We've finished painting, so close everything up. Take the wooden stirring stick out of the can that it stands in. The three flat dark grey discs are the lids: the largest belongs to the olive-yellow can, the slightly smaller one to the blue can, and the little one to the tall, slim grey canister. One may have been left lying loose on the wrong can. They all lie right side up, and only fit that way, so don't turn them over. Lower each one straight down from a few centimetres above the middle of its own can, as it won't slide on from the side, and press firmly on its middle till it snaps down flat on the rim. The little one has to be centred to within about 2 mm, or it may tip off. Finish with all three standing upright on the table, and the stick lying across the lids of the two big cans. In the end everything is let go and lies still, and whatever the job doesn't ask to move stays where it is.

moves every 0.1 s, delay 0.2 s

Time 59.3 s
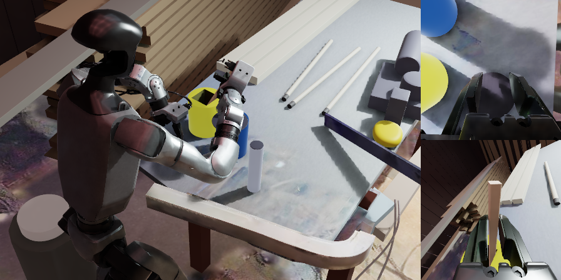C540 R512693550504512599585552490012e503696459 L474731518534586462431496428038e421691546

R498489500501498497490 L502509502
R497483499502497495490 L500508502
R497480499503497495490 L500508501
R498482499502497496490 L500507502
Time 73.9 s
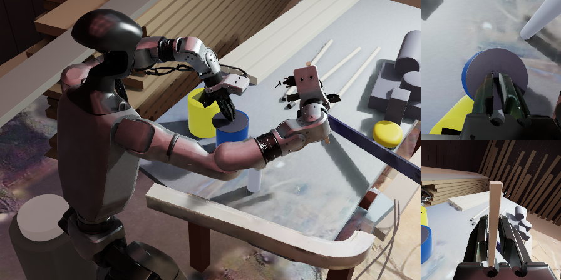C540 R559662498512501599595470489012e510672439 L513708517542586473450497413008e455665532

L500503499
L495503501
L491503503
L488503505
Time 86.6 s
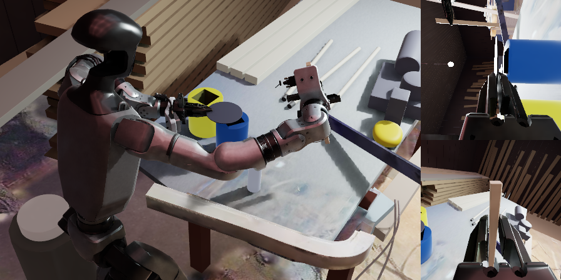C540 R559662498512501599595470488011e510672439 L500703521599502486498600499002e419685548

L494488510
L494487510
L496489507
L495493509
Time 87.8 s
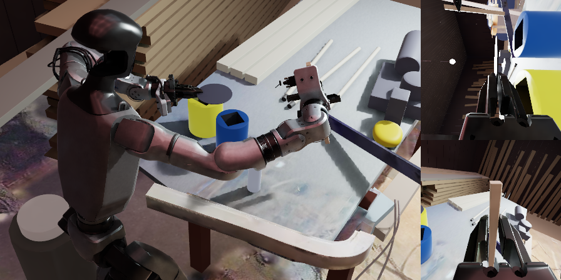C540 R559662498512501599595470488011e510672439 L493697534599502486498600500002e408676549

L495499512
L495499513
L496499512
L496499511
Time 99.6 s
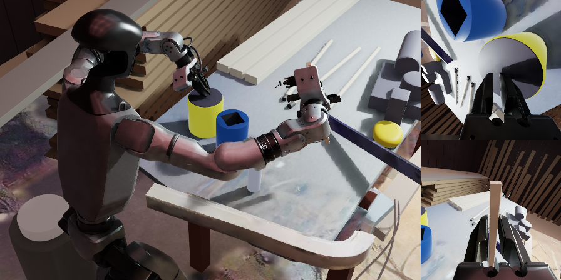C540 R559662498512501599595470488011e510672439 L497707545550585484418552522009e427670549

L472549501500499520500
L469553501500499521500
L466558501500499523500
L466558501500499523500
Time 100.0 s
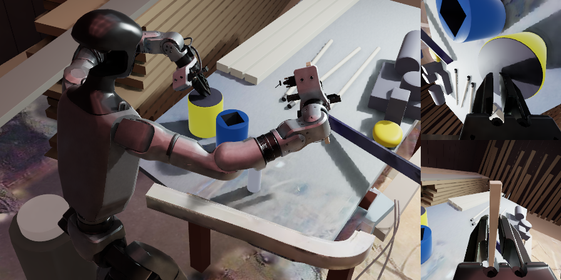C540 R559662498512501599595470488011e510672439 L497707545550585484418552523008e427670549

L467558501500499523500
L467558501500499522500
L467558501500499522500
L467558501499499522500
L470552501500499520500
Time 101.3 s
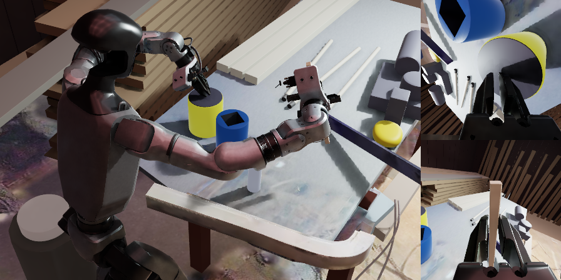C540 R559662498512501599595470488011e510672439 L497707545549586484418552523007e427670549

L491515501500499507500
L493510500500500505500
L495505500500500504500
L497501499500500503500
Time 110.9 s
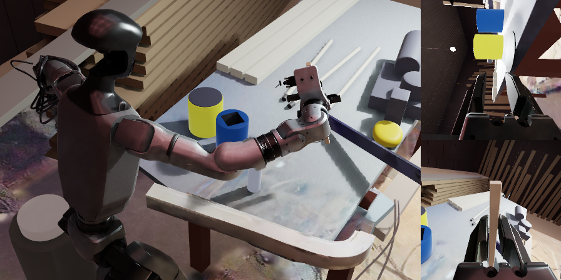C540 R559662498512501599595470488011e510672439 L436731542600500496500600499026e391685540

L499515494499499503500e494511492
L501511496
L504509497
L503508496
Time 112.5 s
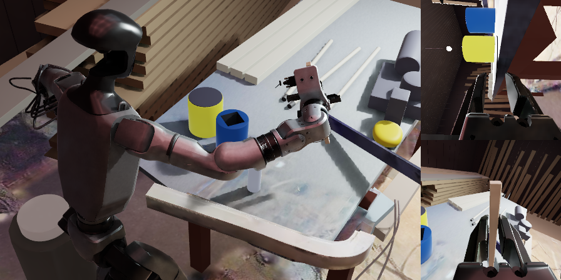C540 R559662498512501599595470488011e510672439 L442737540600502498498600499026e390691537

L503502498
L503501498
L502501498
L500501498
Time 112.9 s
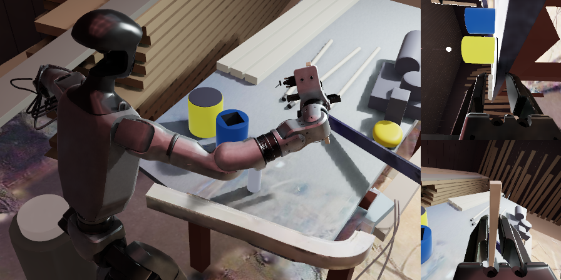C540 R559662498512501599595470488011e510672439 L444737540600502497498600499026e390692537

L499501498e496501496
L498501498e496501496
L499501498
hold
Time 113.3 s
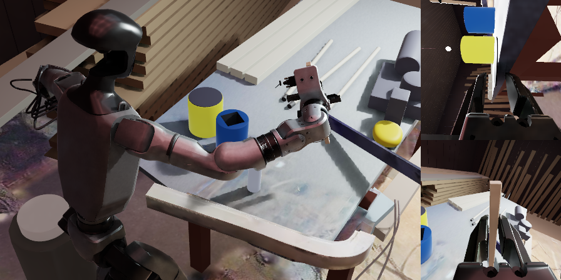C540 R559662498512501599595470488011e510672439 L445737540600502498498600499026e390692537

L498502498
L497502498
L497502497
L497501497
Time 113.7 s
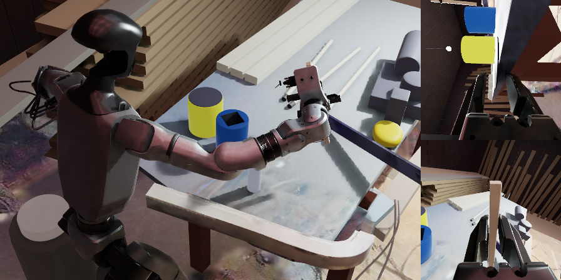C540 R559662498512501599595470488011e510672439 L445737540600502498498600499026e390692536

L498501498
L498501498
L498501499
L498501499
L498501499500500500473
L498501499500500500473
L498501499500500500486
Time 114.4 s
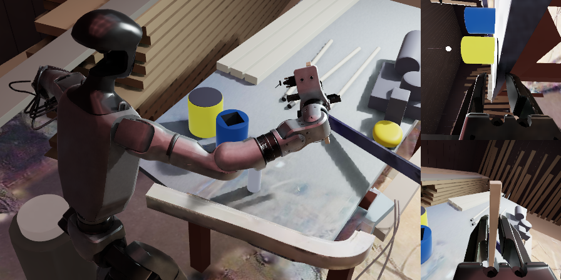C540 R559662498512501599595470488011e510672439 L445737540600502498498600499014e390692536

L498501499
L499501498
L499501498
L499501498
L499501498
L499495498
L499489499
L500484499
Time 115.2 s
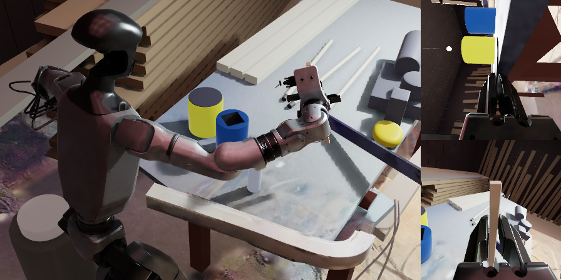C540 R559662498512501599595470488011e510672439 L445737540600502498498600499001e389692536

L501483500
L502482500
L502487502
L504487501
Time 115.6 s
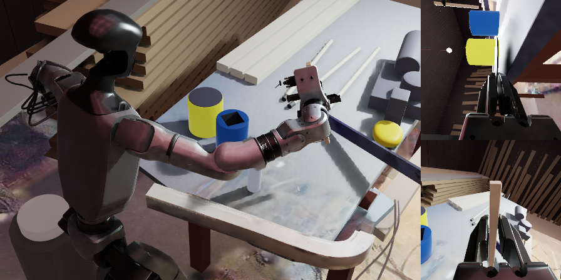C540 R559662498512501599595470488011e510672439 L444732539600502496498600499001e388687537

L506486500
L507483500
L508483500
L508484500
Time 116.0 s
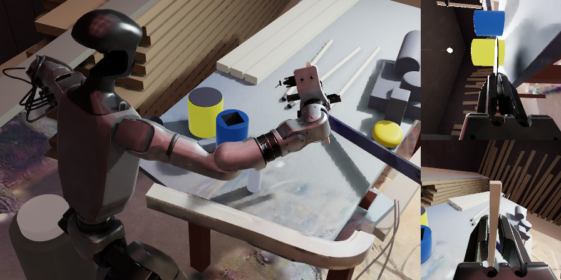C540 R559662498512501599595470488011e510672439 L446728539600502496498600499001e387683538

L508484499
L508483499
L507486500
L508486500500500499499
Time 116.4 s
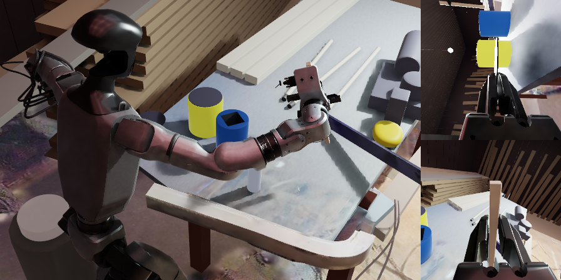C540 R559662498512501599595470488011e510672439 L448722538600503497497600499001e387678539

L509485500
L509483500
L509483499
L509483499
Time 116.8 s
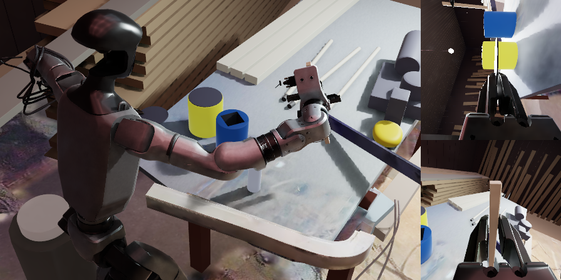C540 R559662498512501599595470488011e510672439 L450718538600503496497600499002e387675539

L510483499
L510483499
L509484499500500500499
L510484498
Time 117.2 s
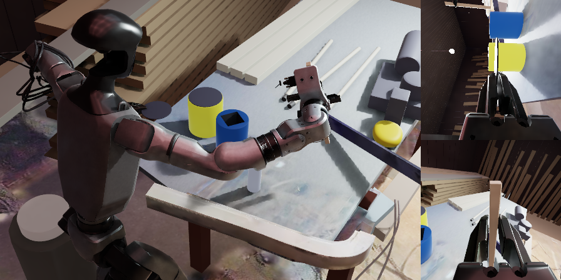C540 R559662498512501599595470488011e510672439 L453713537600503496497600499002e388671539

L511484498
L512484498
L512484498
L511484498500500499499
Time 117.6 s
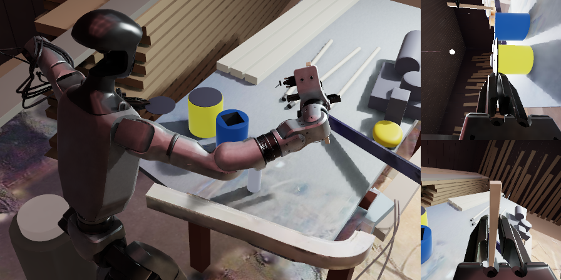C540 R559662498512501599595470488011e510672439 L456708536600503496497600499002e388667539

L511484498
L511485498
L511485498
L513487497500501499499
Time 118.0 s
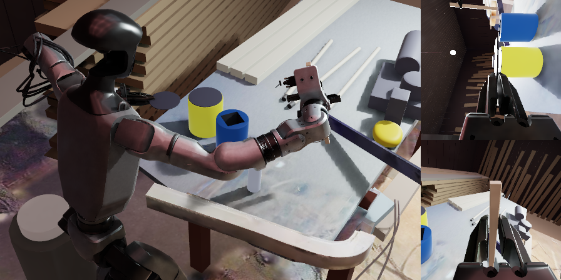C540 R559662498512501599595470488011e510672439 L460703535600503495497600500002e389665538

L514488497
L516489496
L516490496
L516490496
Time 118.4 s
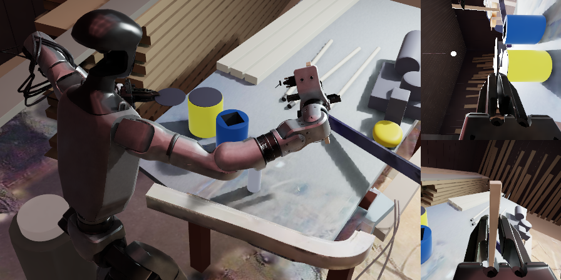C540 R559662498512501599595470488011e510672439 L464700534600503494497600500002e389664539

L516490496
L516489496
L515489496
L515492496
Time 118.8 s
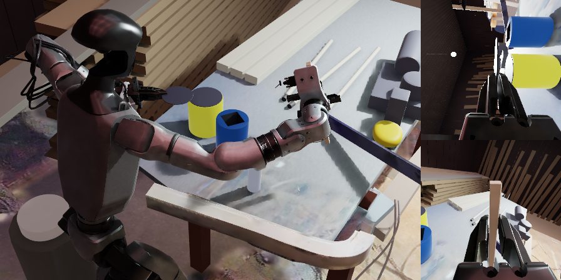C540 R559662498512501599595470488011e510672439 L470697532600503494497600499002e390668540

L516494496500501499499
L517495496
L517496496e503526503
L517497497e504528502
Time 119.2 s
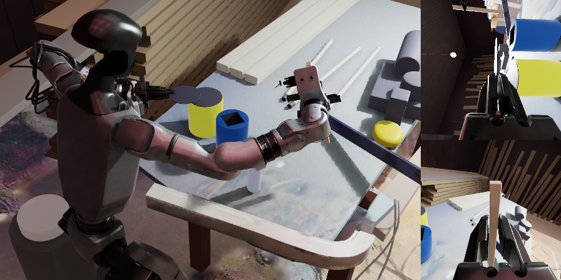C540 R559662498512501599595470488011e510672439 L475696531600503493497600498002e391674541

L517493498503500498499
L518490499504500498499
L516494498503500499499
L516496497
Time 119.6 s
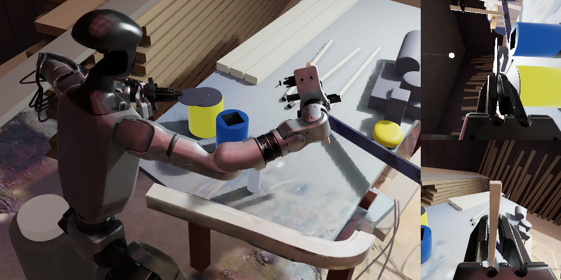C540 R559662498512501599595470488011e510672439 L480696529600503493496600497002e393681542

L516499497
L516499497501501499499
L516499497
L516499497e515519498
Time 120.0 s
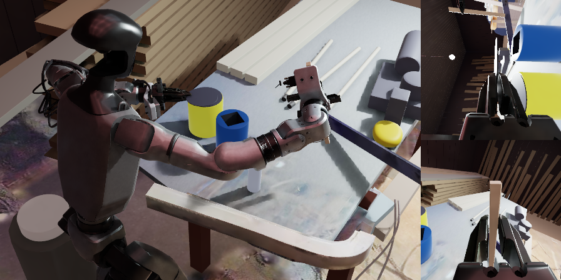C540 R559662498512501599595470488011e510672439 L487696527600503492497600498002e399689543

L517498496e516519498
L517496498502499498499
L516494498503500498499
L510497499
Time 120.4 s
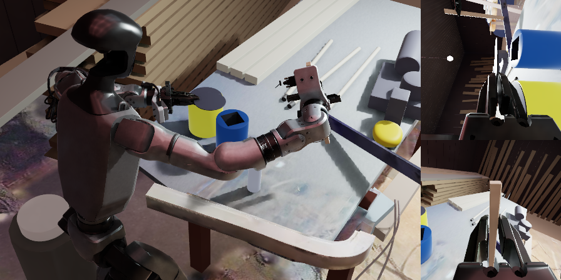C540 R559662498512501599595470488011e510672439 L492697525600504491496600497002e403694543

L509497499
L510496498
L513494497
L512495498
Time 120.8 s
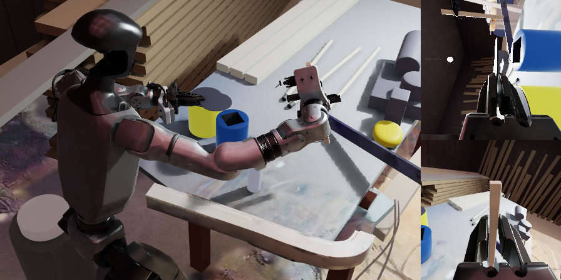C540 R559662498512501599595470488011e510672439 L495697525599504491496600498002e407696543

L510496499
L509495499
L509494499
L508494498
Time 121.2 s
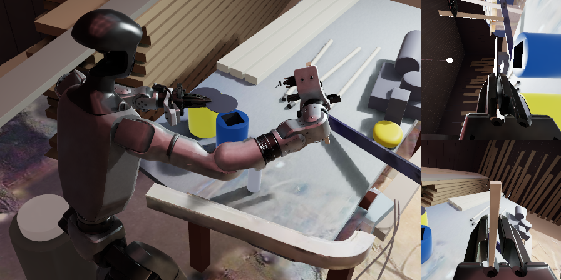C540 R559662498512501599595470488011e510672439 L499698523599504490495600498002e412698542

L507494499
L507494499
L507493499
L507493499
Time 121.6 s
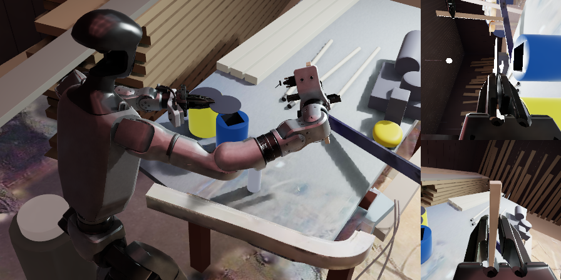C540 R559662498512501599595470488011e510672439 L501698523599505490495600498002e414699542

L507493499
L507493499
L506493499
L506493499
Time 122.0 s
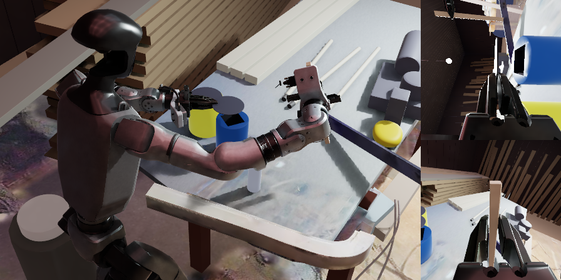C540 R559662498512501599595470488011e510672439 L503698522599505490495600499002e416700542

L507493499
L507492498501501497499
L506492499
L504492499
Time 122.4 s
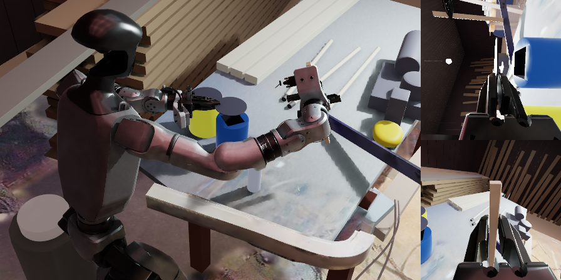C540 R559662498512501599595470488011e510672439 L505698522599505490495600499002e418700541

L502492499
L502491499
L502491499
L502491499
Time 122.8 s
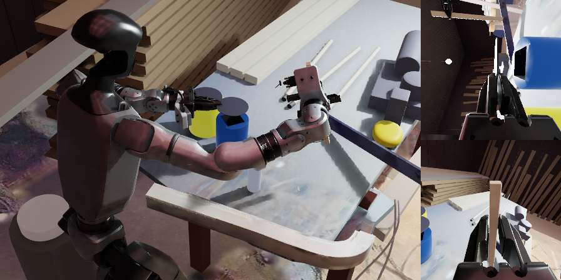C540 R559662498512501599595470488011e510672439 L506699522599505490495600499002e419700541

L501491499
L501491499
L501491499
L501491499
L501491499
L501493500
L501494500
L501496500
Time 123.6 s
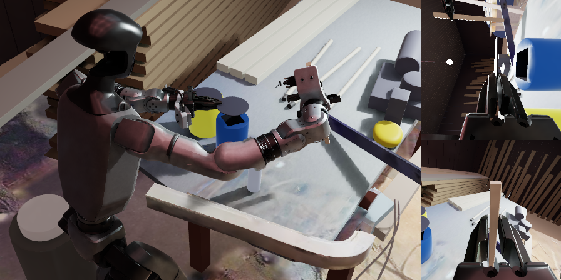C540 R559662498512501599595470488011e510672439 L506698521599504490496600499002e419700541

L501497500
L501497500
L501497500
L501498501
L500498501
L500498501
L500498501
L501498501
L501498501
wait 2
L500503500500498500499
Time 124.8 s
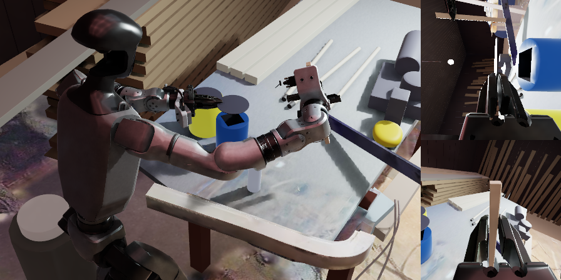C540 R559662498512501599595470488011e510672439 L506697521599503490497600500002e419700541

L500507500500496500499
L500511500500495500499
L500512498500495500499
L500511499500495500499
L499509500501496501499
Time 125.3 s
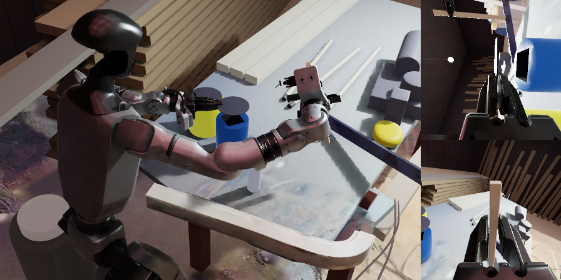C540 R559662498512501599595470488011e510672439 L506699521600502494498600499001e420702540

L499508500
L499508500
L499509499
L499508499
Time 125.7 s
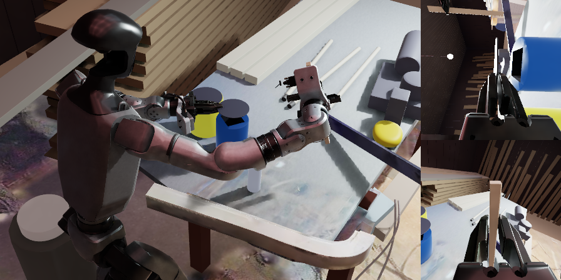C540 R559662498512501599595470488011e510672439 L506701521600502498498600499001e420704539

L500508498
L500508497
L500506497
L499506497
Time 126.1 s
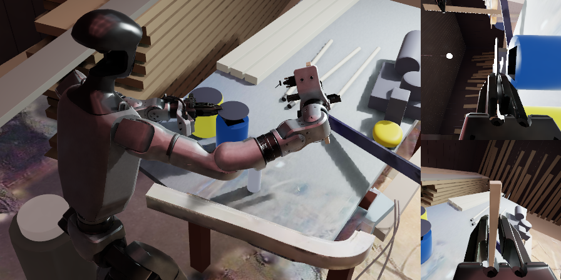C540 R559662498512501599595470488011e510672439 L506703522600503498497600499001e420704538

L499507497
L499508497
L499508497
L499508497
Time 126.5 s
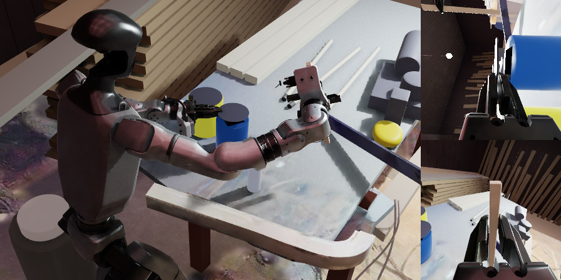C540 R559662498512501599595470488011e510672439 L506704522600503498497600499001e419705538

L500508498
L500506498
L499504497
L499503497
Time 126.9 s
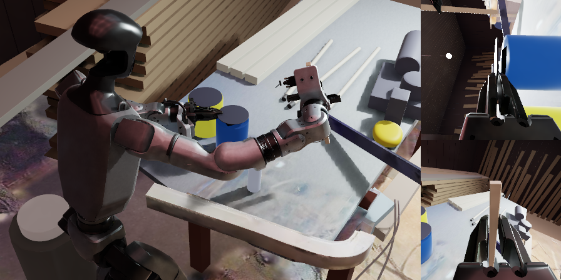C540 R559662498512501599595470488011e510672439 L506706522600502499498600500001e419705537

L499503497
L499502497
L499502497
L499502497
L499502497
L499502497
L499502497
L500502498
hold
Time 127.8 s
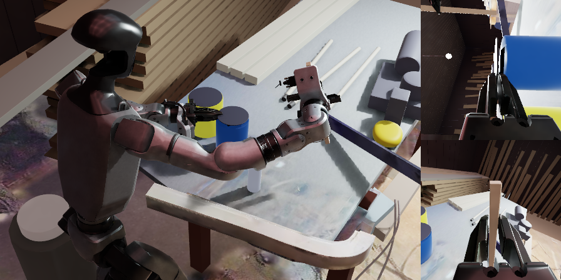C540 R559662498512501599595470488011e510672439 L506707521600503498497600500001e419705537

hold
hold
hold
L500501500499499500514
L500501500500499500511
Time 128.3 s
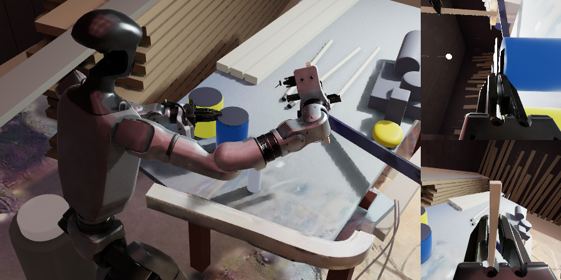C540 R559662498512501599595470488011e510672439 L506707521600502498498600499001e419705537

L500502500500499501507
L499505501
L499505501
L499505501
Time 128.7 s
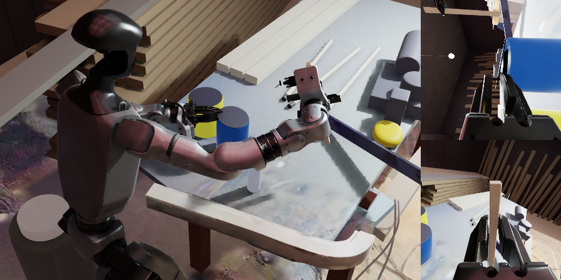C540 R559662498512501599595470488011e510672439 L506705521600500498500600499011e419706537

L493503501
L488502501
L484498501500501504500
L485493500500501505500
L485490499500502505500
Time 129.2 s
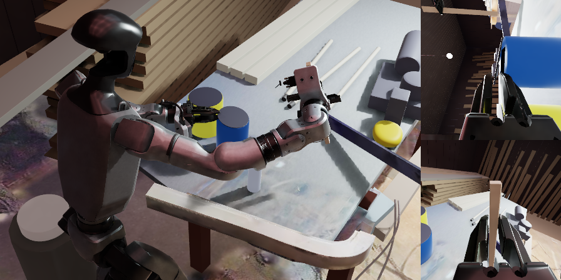C540 R559662498512501599595470488011e510672439 L504706521600503498497600499010e417705537

L492484499500502507500
L498483500501503511500
L502480499501503512500
L503483500501503516500
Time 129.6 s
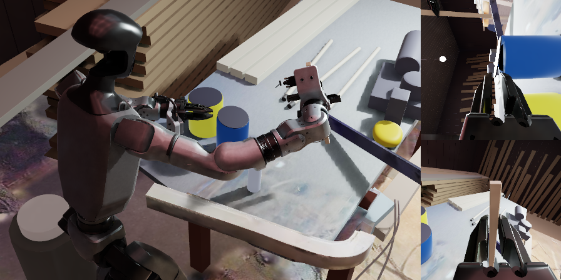C540 R559662498512501599595470488011e510672439 L500704521599513496487599501010e414701540

L505484501501504518500
L504489502501503514500
L506493502501503515500
L509495501501503517500e522486503
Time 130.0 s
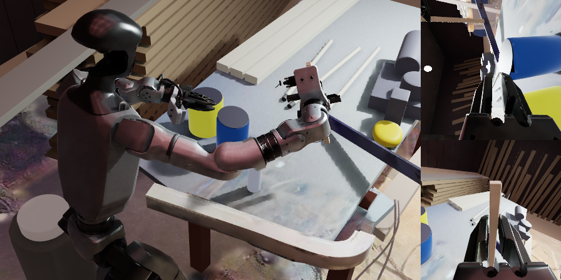C540 R559662498512501599595470488011e510672439 L501698520595532491469595505010e420695544

L513494501502504520500e529481502
L514497502502504521500
L515499504502503522500
L516502503501503521500
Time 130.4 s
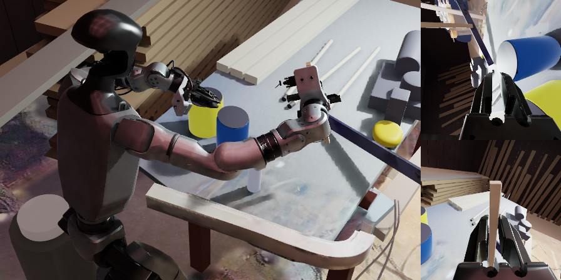C540 R559662498512501599595470488011e510672439 L505696520583554488447584512010e430688546

L511502502500502515500
L510503503501502515500
L512501502502503516500
L512499501501503513500
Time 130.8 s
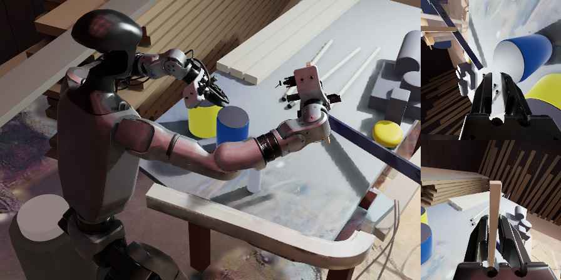C540 R559662498512501599595470488011e510672439 L510697520570570486432572516010e438681544

L511501503501502514500
L513501503501503516500
L512498501501502513500
L506499504499500507500
